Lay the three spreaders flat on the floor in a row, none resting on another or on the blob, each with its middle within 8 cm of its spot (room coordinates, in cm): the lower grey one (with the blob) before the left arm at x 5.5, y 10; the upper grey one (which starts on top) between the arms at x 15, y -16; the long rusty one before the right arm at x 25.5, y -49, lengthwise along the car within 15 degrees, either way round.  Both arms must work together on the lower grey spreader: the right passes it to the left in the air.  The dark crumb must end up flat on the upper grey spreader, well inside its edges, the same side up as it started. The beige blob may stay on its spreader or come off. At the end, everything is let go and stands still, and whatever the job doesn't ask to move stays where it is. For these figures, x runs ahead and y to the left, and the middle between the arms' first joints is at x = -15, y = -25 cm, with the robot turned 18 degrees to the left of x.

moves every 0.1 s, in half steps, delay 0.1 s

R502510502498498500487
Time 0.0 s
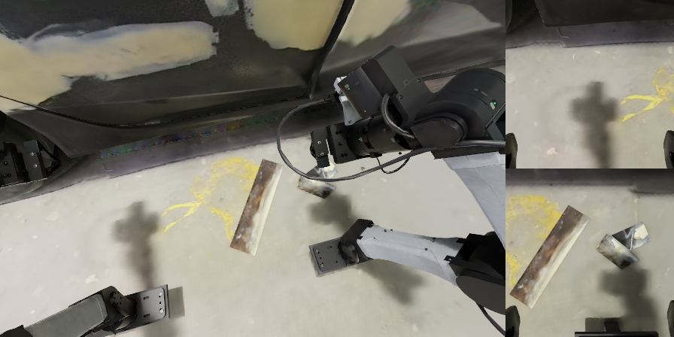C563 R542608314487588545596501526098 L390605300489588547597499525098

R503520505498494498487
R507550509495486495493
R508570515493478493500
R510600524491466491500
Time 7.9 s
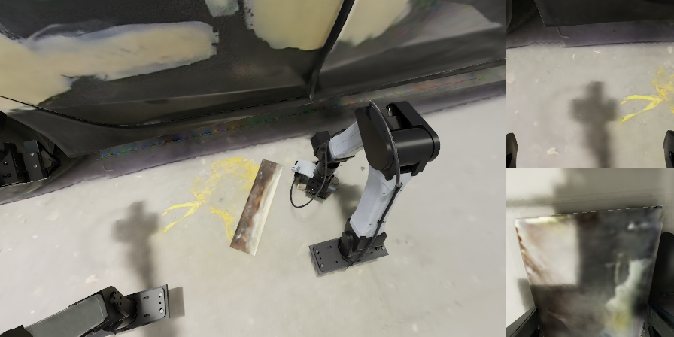C563 R559706332501600500544500590068 L390605300489588547597499525098

R406434503502478502500
R362458492500466502500
R347472484498464500500
R340480487498466500500
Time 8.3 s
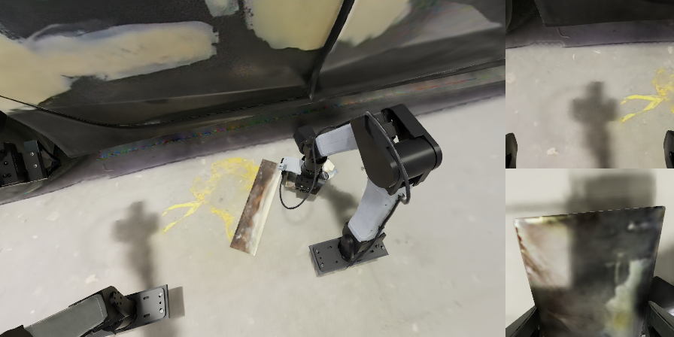C563 R540699332500600502525498597068 L390605300489588547597499525098

R340488487498468500500
R342488487498470500500
R342486487498468500500
R342484487498468500500
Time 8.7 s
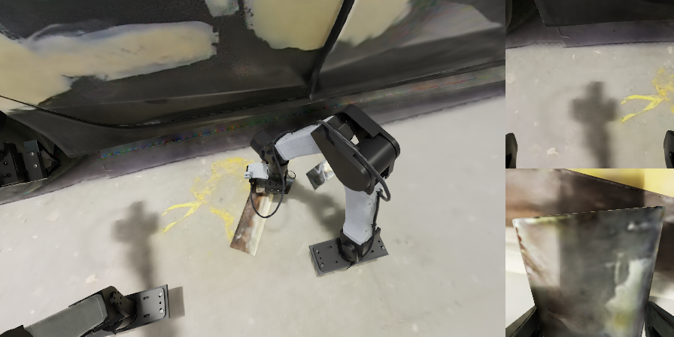C563 R508700330499600502500498600068 L390605300489588547597499525098

R344484488498466500500
R361486484496468497500
R377486483497470495500
R405492483497474495500
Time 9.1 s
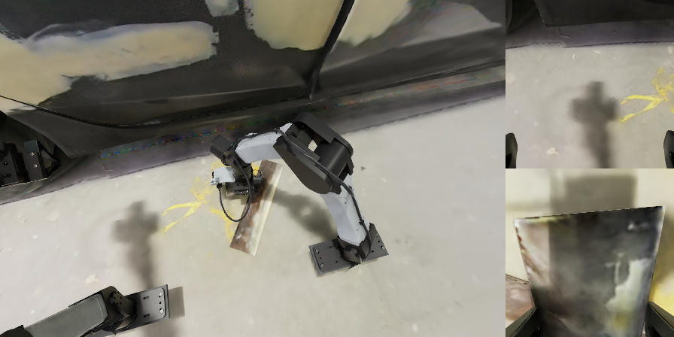C563 R485700330497600502484497599068 L390605300489588547597499525098

R426498484497476495500
R448512486497484495500
R459526490497490495500
R471526489497496495500
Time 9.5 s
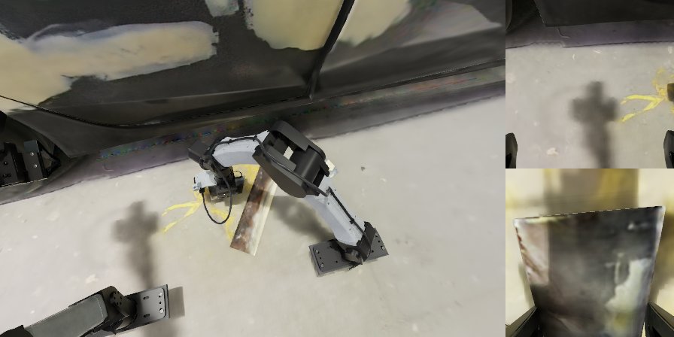C563 R474704328499600501476498597068 L390605300489588547597499525098

R477520492
R483508495
R484500498
R484498499
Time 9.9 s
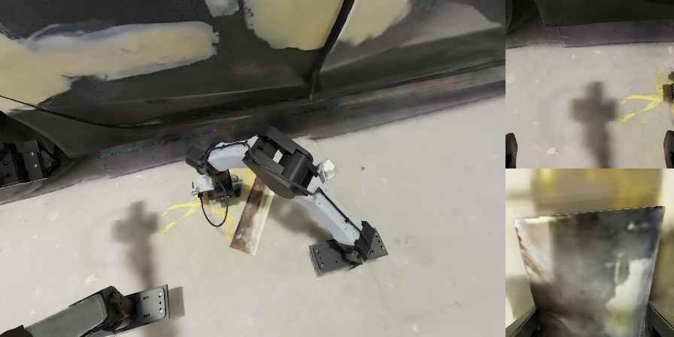C563 R473709327501600500475501597068 L390605300489588547597499525098

R484498499
R482496501
R482490501
R482490501
